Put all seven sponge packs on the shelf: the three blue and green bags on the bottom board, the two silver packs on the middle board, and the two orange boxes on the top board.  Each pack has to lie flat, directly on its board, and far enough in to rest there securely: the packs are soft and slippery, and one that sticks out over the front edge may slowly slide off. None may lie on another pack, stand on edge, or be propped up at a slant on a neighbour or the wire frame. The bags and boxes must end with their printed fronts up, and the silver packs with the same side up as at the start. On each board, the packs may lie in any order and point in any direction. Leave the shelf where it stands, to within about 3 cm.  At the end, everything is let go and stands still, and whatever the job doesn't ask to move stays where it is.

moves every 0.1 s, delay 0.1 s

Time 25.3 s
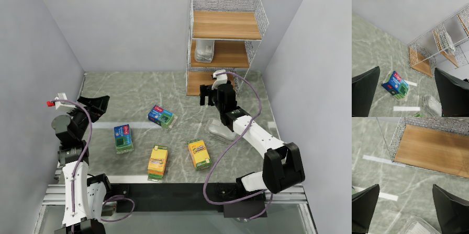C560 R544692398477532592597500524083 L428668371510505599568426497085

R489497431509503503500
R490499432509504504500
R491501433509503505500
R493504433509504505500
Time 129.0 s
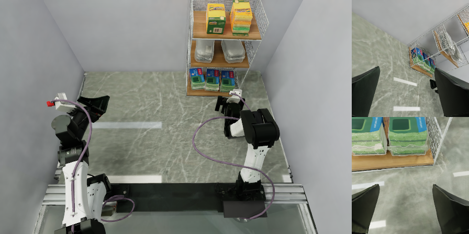C560 R577729416512517598599499488083 L428668371510505599568426497085

done
